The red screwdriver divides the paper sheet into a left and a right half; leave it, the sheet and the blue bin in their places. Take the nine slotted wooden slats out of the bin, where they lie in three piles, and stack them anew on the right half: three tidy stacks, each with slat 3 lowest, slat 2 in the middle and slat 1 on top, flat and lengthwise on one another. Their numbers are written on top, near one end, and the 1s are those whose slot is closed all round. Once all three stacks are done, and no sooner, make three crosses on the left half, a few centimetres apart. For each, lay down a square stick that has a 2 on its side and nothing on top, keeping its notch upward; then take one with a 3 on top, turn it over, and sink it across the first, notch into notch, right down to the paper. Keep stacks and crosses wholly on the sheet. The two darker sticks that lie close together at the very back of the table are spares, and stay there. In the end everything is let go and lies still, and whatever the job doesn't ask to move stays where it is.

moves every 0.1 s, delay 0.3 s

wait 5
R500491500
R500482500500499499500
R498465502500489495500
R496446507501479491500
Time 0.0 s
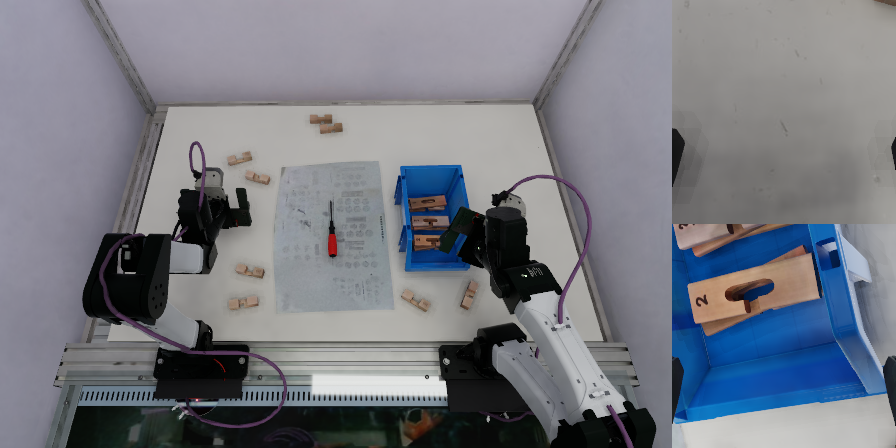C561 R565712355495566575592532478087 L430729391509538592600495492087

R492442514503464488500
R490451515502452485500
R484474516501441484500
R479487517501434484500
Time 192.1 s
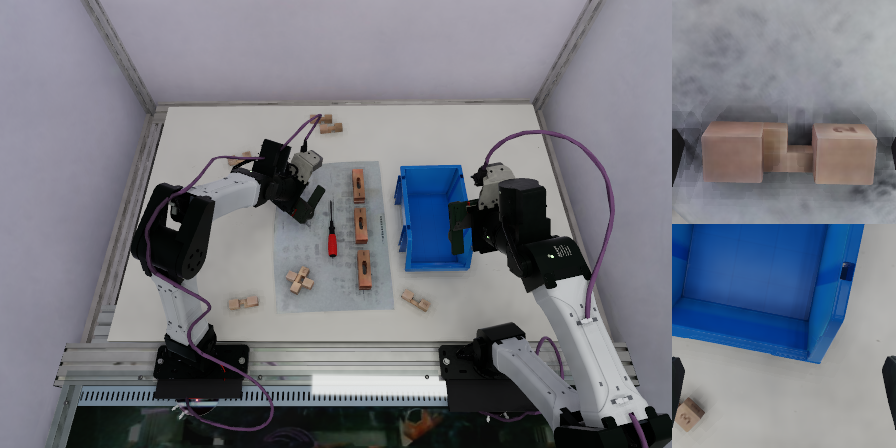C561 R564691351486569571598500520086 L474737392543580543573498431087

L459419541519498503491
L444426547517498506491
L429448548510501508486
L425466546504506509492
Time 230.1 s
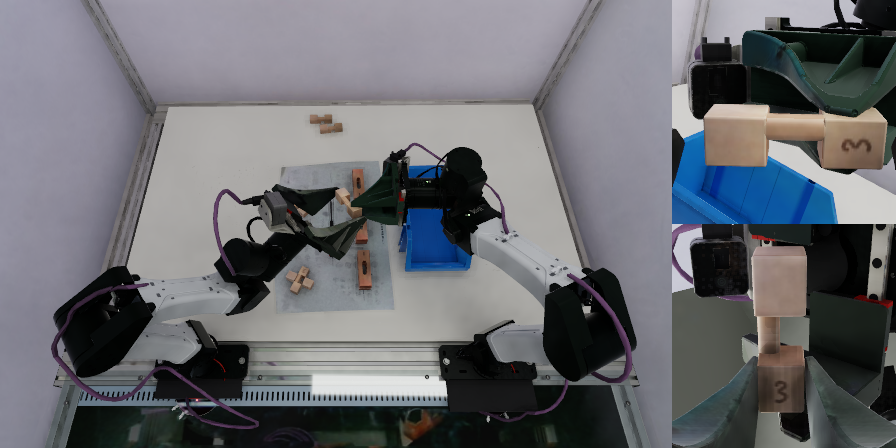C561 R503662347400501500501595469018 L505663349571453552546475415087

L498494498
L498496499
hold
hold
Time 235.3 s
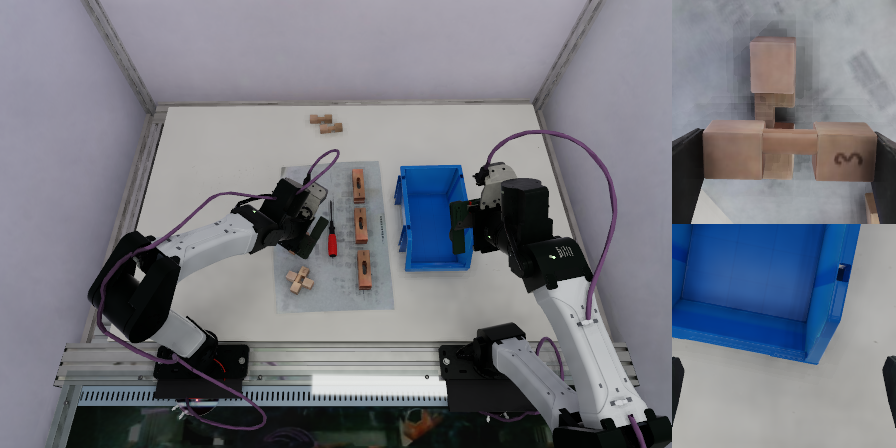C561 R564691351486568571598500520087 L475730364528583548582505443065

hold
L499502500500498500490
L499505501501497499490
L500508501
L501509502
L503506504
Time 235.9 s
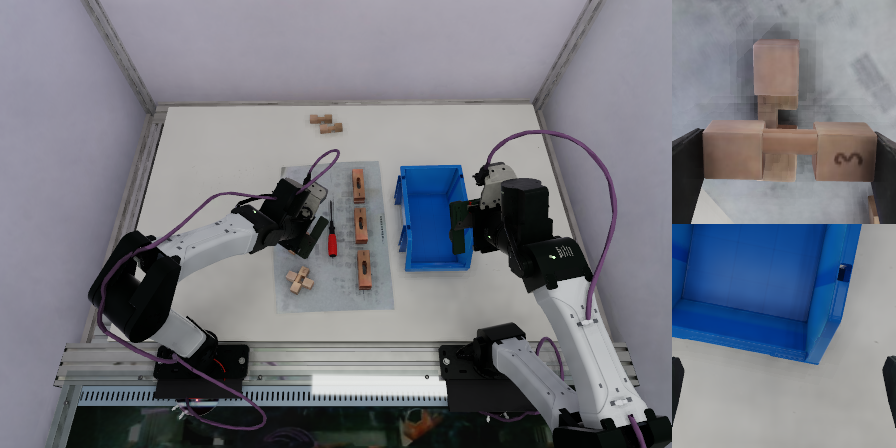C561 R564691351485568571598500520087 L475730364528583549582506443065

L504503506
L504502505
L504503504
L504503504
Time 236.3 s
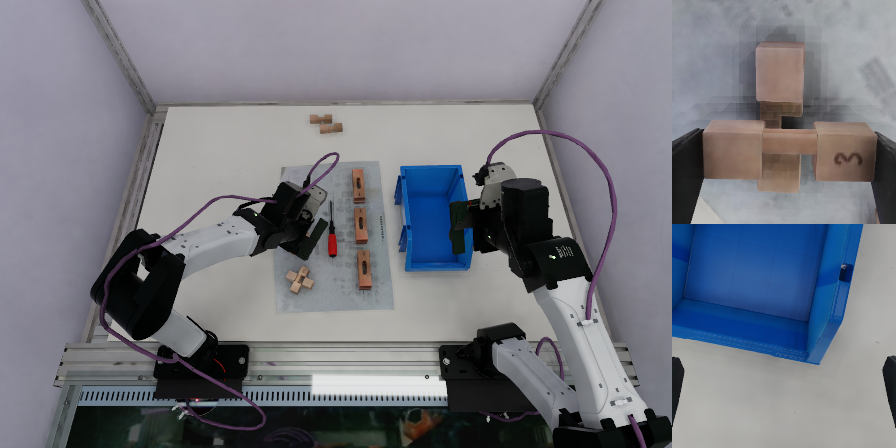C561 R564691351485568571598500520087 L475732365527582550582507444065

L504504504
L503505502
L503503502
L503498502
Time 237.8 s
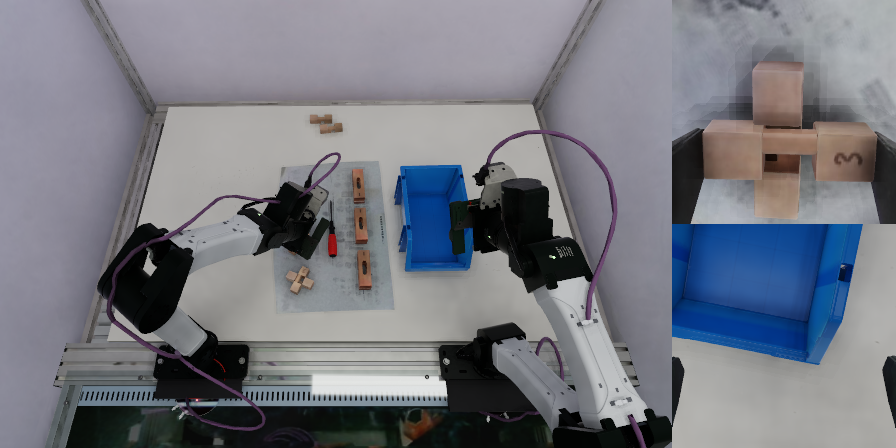C561 R564691351485568571598500520087 L475735366527582550583506445065

L500498501
hold
hold
hold
hold
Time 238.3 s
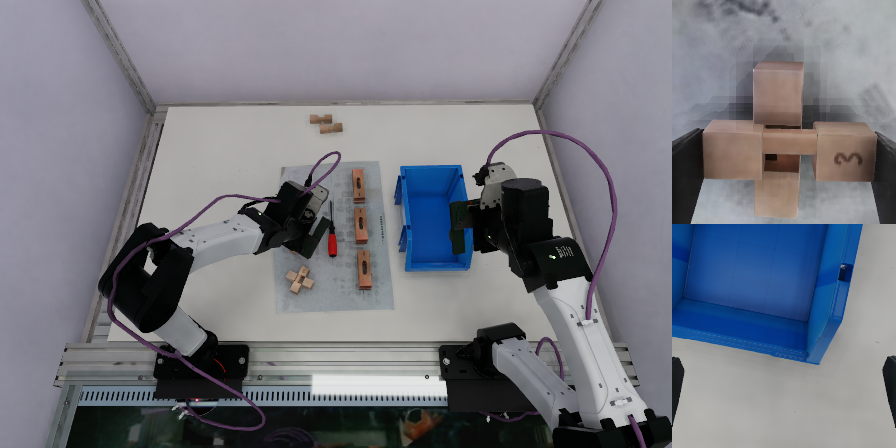C561 R564691351485568571598500520087 L476734366527582550584506445065

hold
L499500499500500501514
L499500499500500501508
L499500499500500501508
hold
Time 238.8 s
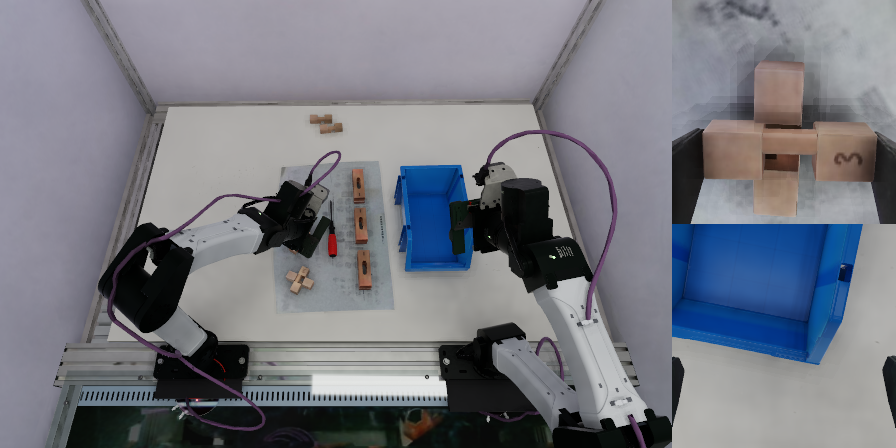C561 R564691351485568571598500520087 L476734366527582550584506445065

L499500500
hold
L498500501
L497500502
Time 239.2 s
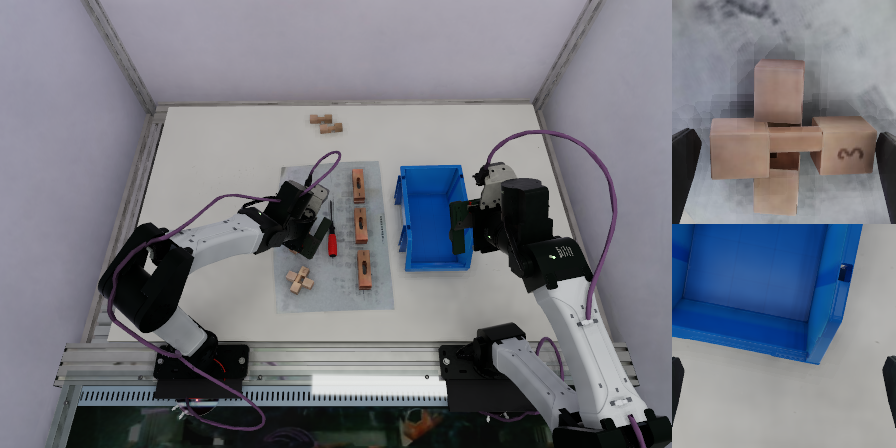C561 R564691351485568571598500520087 L476734366527582550584506445073

L495501503
L494501504
L494501504
L494501503
L496502502
L498501501
hold
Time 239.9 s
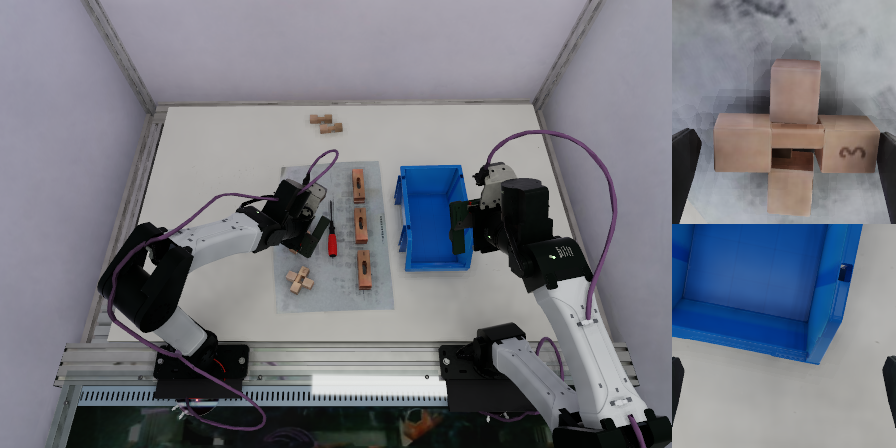C561 R564691351485568571598500520087 L474734367526582550584506446073

hold
hold
hold
hold
hold
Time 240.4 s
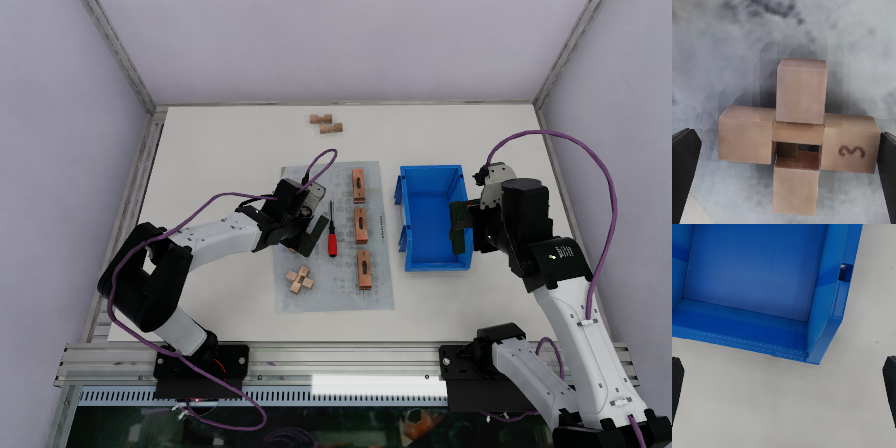C561 R564691351485568571598500520087 L474734368526582550584507446073

hold
hold
L501501499500500499507
L501502498500500500507
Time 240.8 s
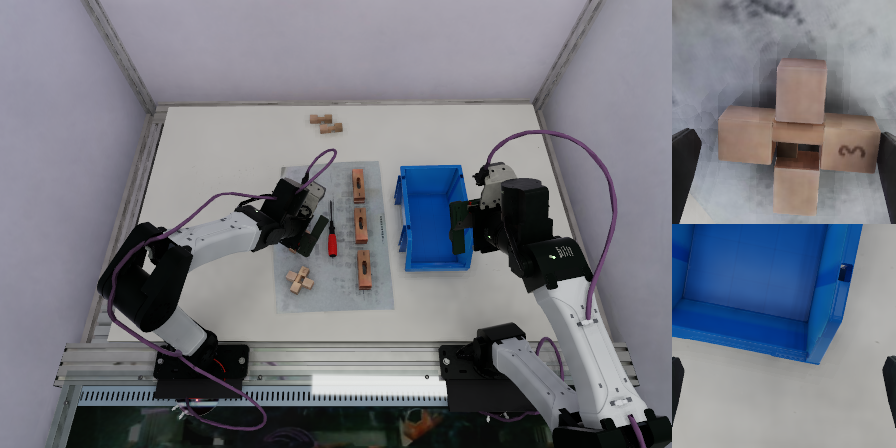C561 R564691351485568571598500520087 L474734368527582550584506445073

L502494499501500498506
L502486500503500497500
L501466501505499495500
L501448502507499494500
L489435496507494491500
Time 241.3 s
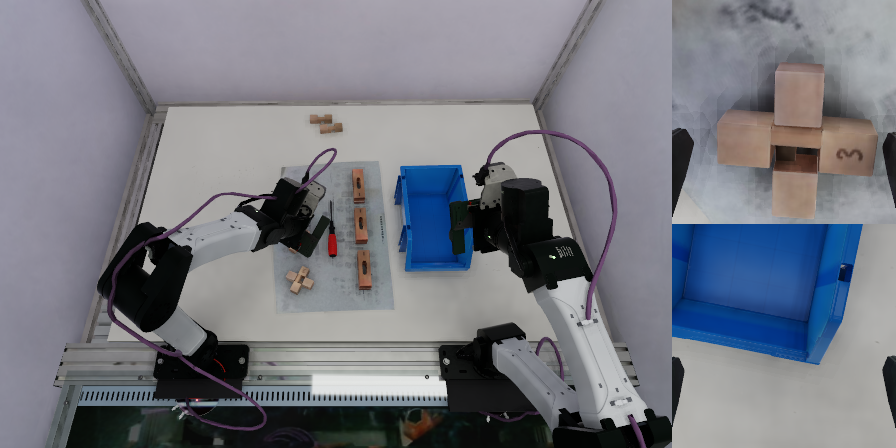C561 R564691351485568571598500520087 L474734368527582551583506445080

L479428492507490489500
L460435482504485490505
L448443474501483491505
L439457468498482494506
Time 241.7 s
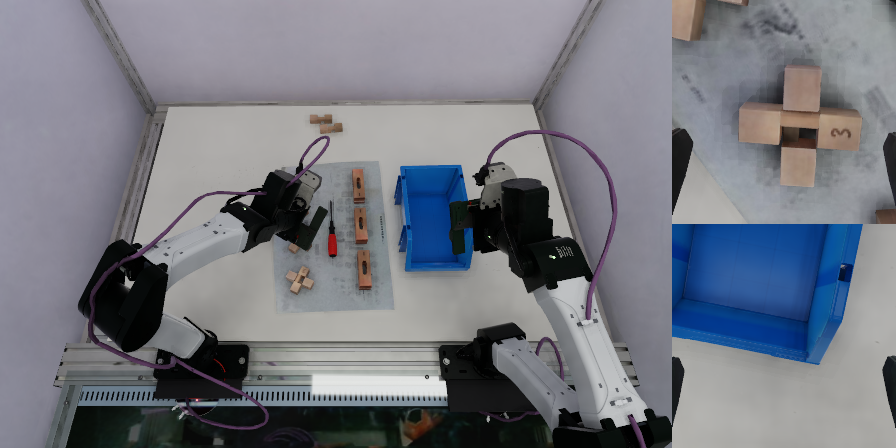C561 R564691351485568571598500520087 L474720369532575558585505447080

L434467463496483497500
L435476460496485499500
L438481459496487501500
L452487465496491502500
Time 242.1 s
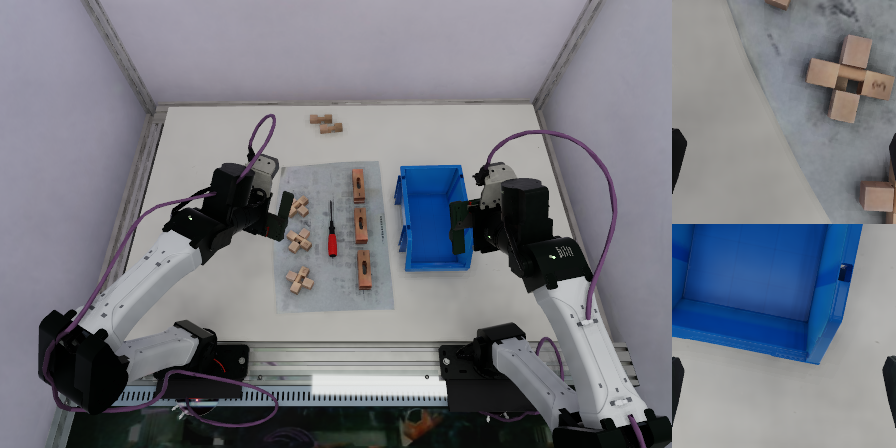C561 R564691351485568571598500520087 L458700364529566569593499462086

L465492471495495502500
L484497481495499502500
L494500488495502501500
L501501493496503501500
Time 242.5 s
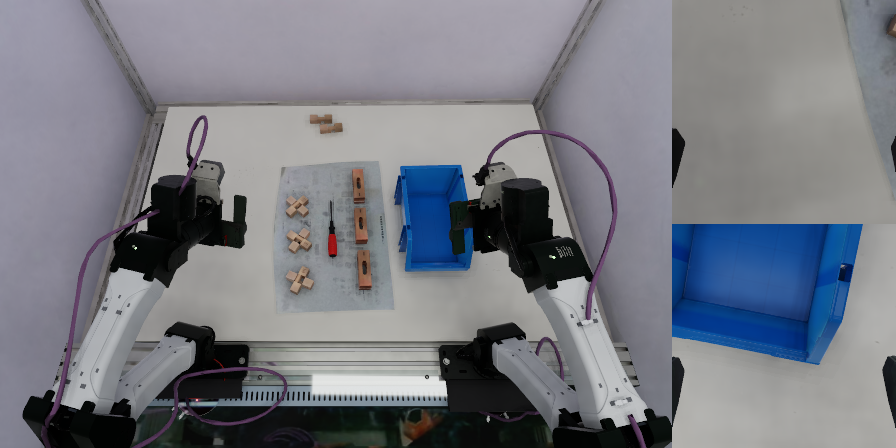C561 R564691351485568571598500520087 L437692354516564575598499480087

L502499495498502500500
L502497497
L502497498
L502497499
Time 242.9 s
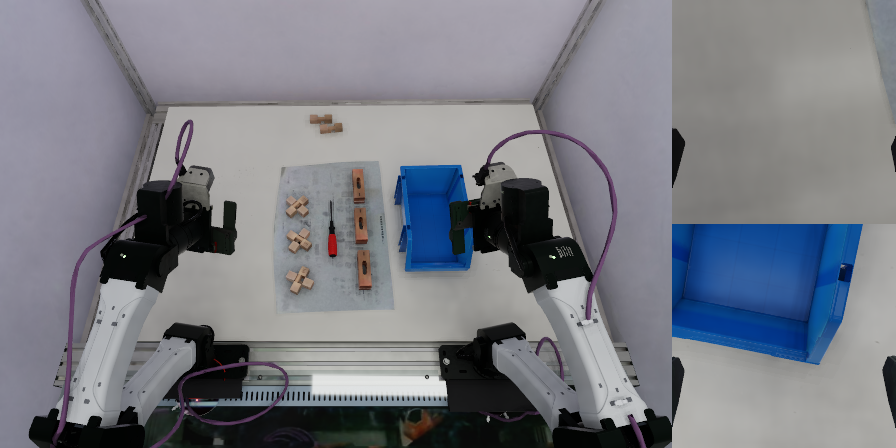C561 R564691351485568571598500520087 L435693351516567573598499479087

L502497499
hold
hold
hold
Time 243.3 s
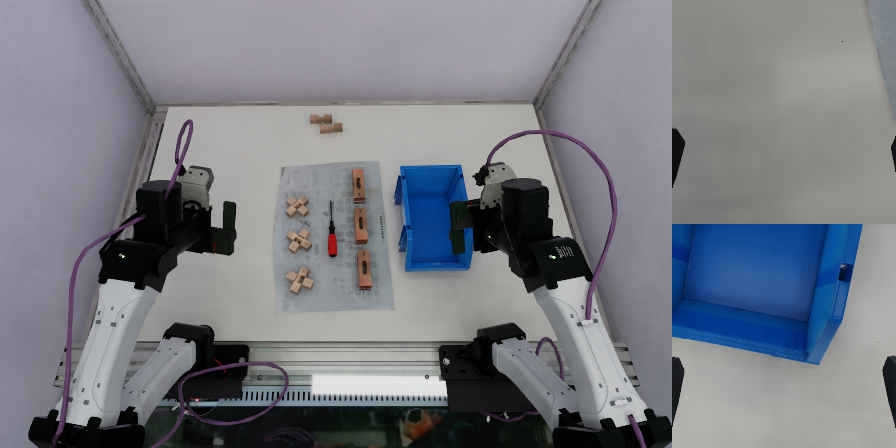C561 R564691351485568571598500520087 L435692351516567573598499479087

hold
hold
hold
hold
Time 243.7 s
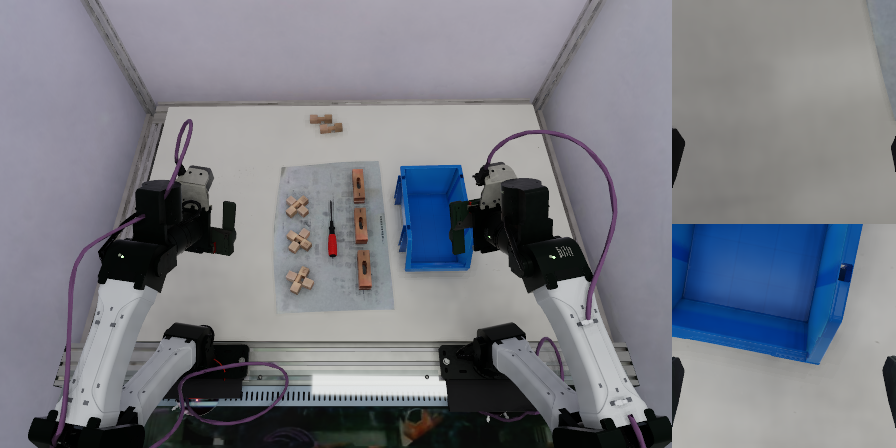C561 R564691351485568571598500520087 L435692351516567572598499479087

hold
hold
hold
hold
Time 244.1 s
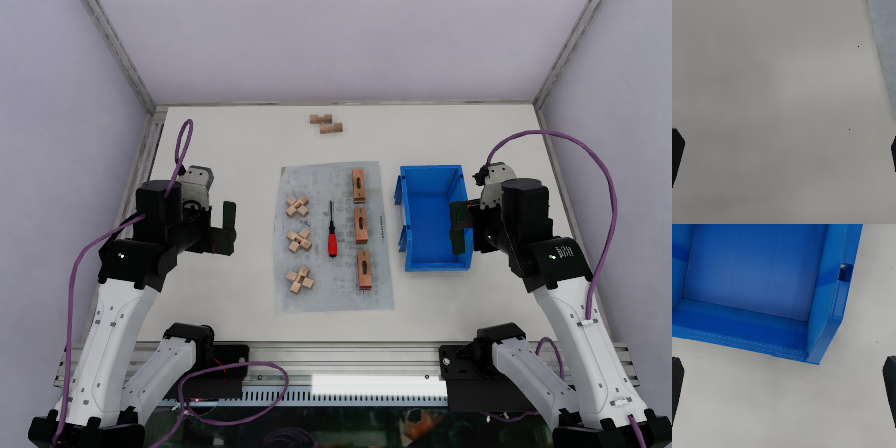C561 R564691351485568571598500520087 L435692351516567572598499479087

hold
hold
hold
hold
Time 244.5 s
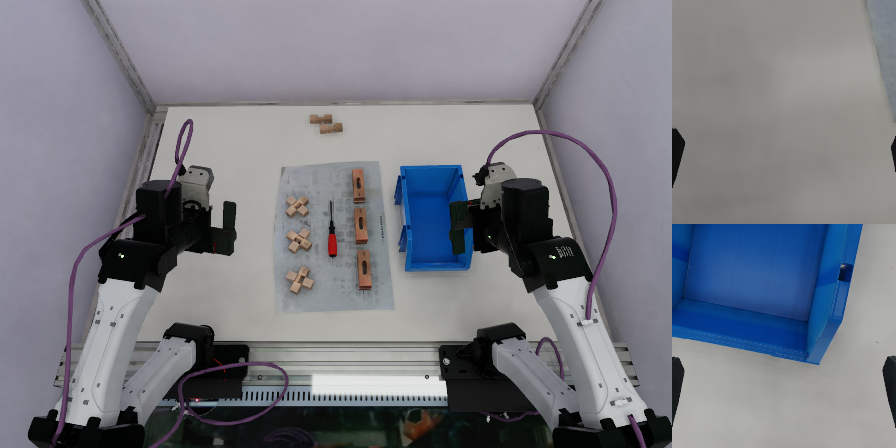C561 R564691351485568571598500520087 L435692351516567572598499479087

done
